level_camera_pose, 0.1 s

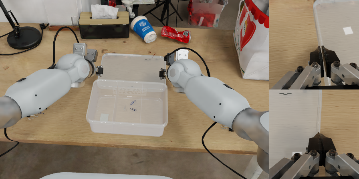R 142 844 815, -7 74 67, 100 9 1, 3. L -138 844 830, 16 74 65, 99 -8 -14, 3. Camera 865, 1 75 66, 100 -1 0
R535711454493574567600509501003 L466711458516574565599492486003

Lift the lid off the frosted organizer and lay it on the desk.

R535712454493574567600509501000 L466712457516574565599492486000
